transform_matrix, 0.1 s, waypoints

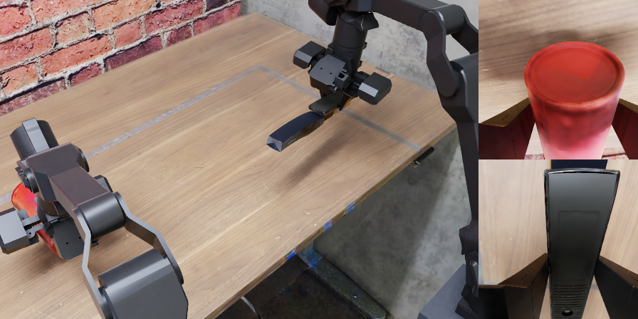R 420 -384 133, 12 -4 -99, 99 11 11, 33. L 582 159 52, 49 -4 -87, 15 99 4, 55. Camera -78 359 724, 55 -53 -65, -69 -72 0
right matrix: -0.105 0.988 0.115 0.420 0.993 0.110 -0.039 -0.384 -0.051 0.111 -0.993 0.133; gripper: 0.033
left matrix: -0.858 0.153 0.490 0.582 0.155 0.987 -0.037 0.159 -0.489 0.044 -0.871 0.052; gripper: 0.055

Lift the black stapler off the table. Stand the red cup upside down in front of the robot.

right matrix: -0.113 0.987 0.116 0.419 0.992 0.118 -0.036 -0.384 -0.049 0.111 -0.993 0.134; gripper: 0.000
left matrix: -0.853 0.155 0.499 0.582 0.158 0.987 -0.036 0.157 -0.498 0.048 -0.866 0.062; gripper: 0.015
